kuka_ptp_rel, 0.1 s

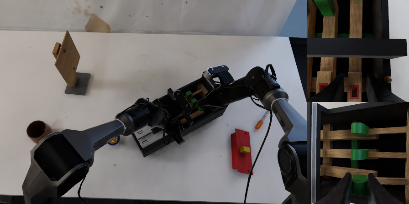R joints -1 108 -75 36 57 -42, 383 -152 125, 13 50 -86, 47 -79 -39, 18. L joints -47 114 -77 -16 31 26, 323 -58 82, 23 -40 -89, -86 -50 0, 27. Camera -7 6 875, 46 2 -89, 3 -100 0

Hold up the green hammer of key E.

R: GRIP(14.4)
L: PTP_REL {A1 0.53, A2 -3.25, A3 2.47, A4 -0.17, A5 0.68, A6 0.54}
L: GRIP(26.5)
